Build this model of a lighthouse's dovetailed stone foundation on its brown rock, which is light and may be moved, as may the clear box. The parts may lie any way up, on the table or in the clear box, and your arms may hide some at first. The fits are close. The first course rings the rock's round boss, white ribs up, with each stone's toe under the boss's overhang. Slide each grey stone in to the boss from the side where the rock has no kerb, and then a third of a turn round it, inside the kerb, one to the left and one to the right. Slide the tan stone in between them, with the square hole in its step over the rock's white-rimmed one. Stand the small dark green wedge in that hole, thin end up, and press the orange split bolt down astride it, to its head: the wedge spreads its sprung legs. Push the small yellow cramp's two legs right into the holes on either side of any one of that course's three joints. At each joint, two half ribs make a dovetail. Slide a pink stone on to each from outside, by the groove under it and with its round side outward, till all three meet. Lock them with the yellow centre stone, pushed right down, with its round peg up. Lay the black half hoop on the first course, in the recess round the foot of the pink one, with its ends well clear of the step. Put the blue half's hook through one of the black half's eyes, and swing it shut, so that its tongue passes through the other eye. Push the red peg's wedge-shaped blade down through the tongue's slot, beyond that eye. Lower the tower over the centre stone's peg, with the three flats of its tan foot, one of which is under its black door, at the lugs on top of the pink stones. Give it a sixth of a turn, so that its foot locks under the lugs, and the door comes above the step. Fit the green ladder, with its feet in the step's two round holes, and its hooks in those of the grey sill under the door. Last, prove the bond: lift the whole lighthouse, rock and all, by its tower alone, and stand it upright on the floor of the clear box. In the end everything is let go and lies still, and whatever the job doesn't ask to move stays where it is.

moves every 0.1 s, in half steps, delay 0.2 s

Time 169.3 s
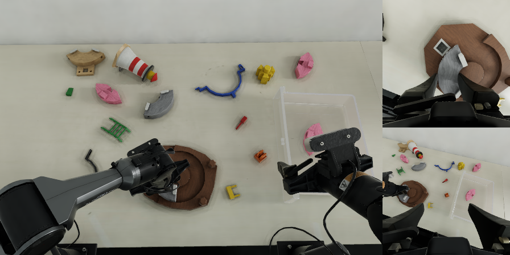C565 R558639299478579556594503533099 L481699302497600506587500549044

L508500509503494497490
L506498508
L505498507
L505500507
L505500507
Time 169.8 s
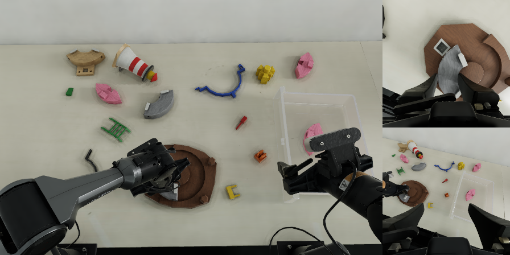C565 R558639299478579556594503533099 L481699302496600506585500553044

L503498505
L502500504
L502500504
L502500504
L502500504
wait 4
L502498501
L500498500500500500490
L500500500500500500514
L500498500500500500512
L501498498500500500507
L501494493
L501494493
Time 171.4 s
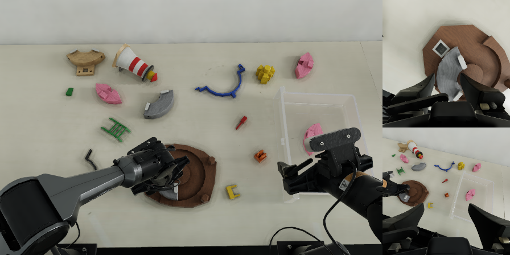C565 R558639299478579556594503533099 L481700303497600507584499554055

L500494494
L500494494
L501494496
L498494496
L500496497
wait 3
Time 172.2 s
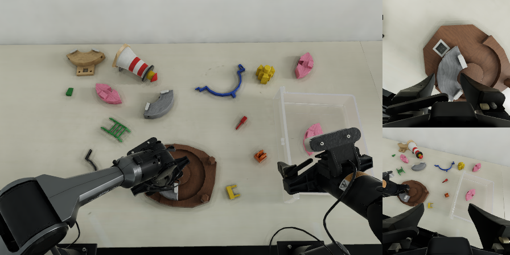C565 R558639299478579556594503533099 L481700303497600507584499554055

hold
L501482498
L501464498
L504454498500508500500
L506456500497516500500
L507468504496530502500
L507478504496540502500
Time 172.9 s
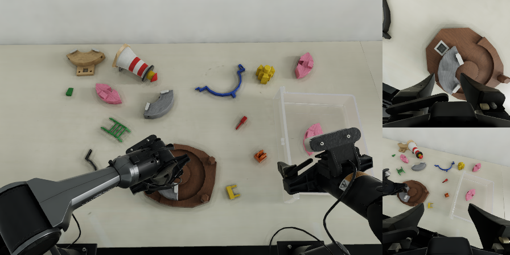C565 R558639299478579556594503533099 L482693303497600507586499552055

L509486505496546502510
L510488506496548502510
L510490506496550499510
L509494508494550500505
L509498508494550500507
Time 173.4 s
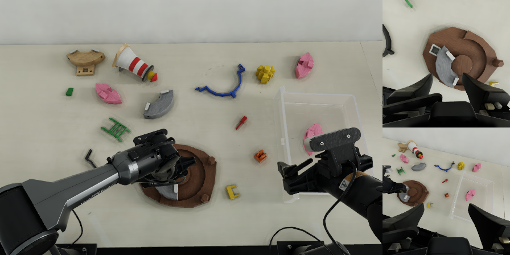C565 R558639299478579556594503533099 L485689303498600505597500524067

L509500508496550502505
L509504508496550502507
L509506508496550502505
L509508508496550502507
L508508509496550502505
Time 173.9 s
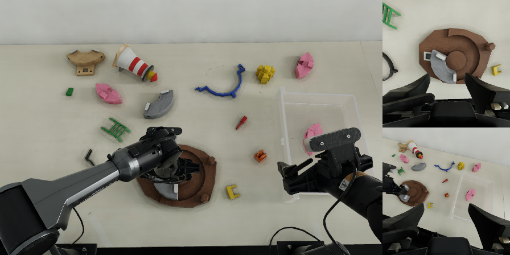C565 R558639299478579556594503533099 L487687304500600504599500488078

L508510509496550502505
L508510509496550502500
L508510509496550502500
L509512511496550502500
L509514511496550502500
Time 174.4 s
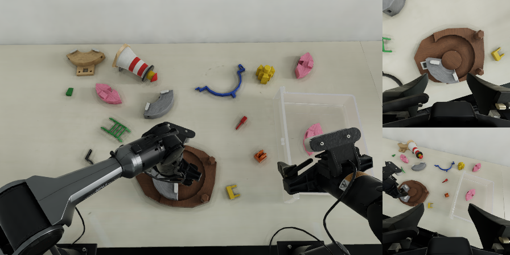C565 R558639299478579556594503533099 L490687304501600502589500455085

L509516511496550502500
L511518509496548499500
L509520511496548499500
L508522509497538500500
L506524508497528500500
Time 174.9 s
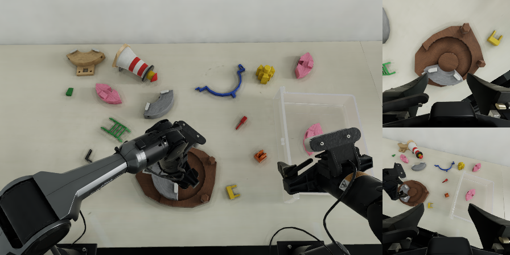C565 R558639299478579556594503533099 L491688304501600499568498427085

L506526508498522499500
L506522508498514499500
L505518507500508497500
L503514505
L502514504
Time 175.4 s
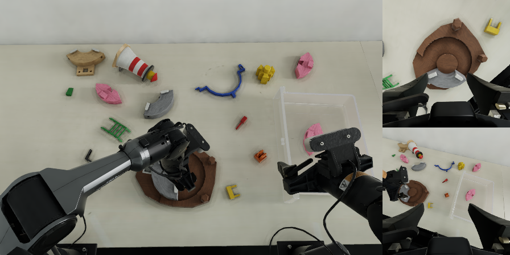C565 R558639299478579556594503533099 L492690304501600498557498418085

L499514504
L499514504
L499512502
L498510499
L498506499
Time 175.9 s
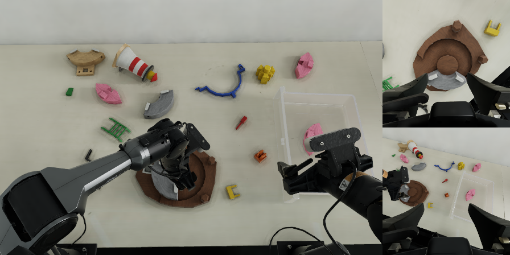C565 R558639299478579556594503533099 L492691305502600498556497417085

hold
hold
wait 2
L507518504
L512534505500500503500
L515538505
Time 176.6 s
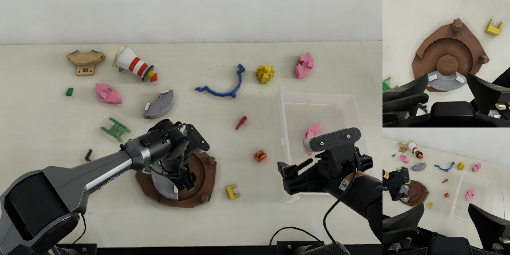C565 R558639299478579556594503533099 L492692305502600497556497417085

L512534505
L507526504
L506522502
L504520501
L503518500
